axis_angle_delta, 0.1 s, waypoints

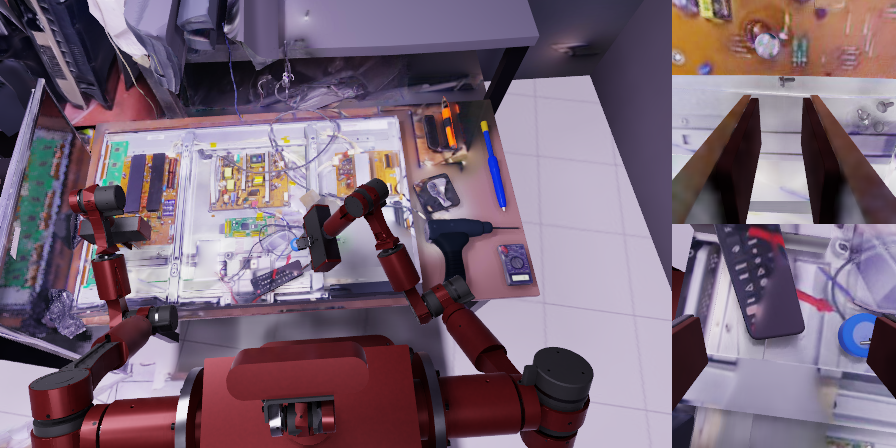R 414 30 95, -7 49 -87, 99 14 0, 76. L 495 527 55, 1 0 -100, 1 -100 0, 18. Camera -4 -47 1244, 40 -1 -92, -7 -100 -1

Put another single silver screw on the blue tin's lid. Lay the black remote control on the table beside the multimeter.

right position: -3.3 6.3 -1.3; rotation: 0.04 0.00 1.00 11.6; gripper: 7.7
left position: -0.2 0.0 -0.4; rotation: -0.02 0.94 -0.33 0.5; gripper: 1.8
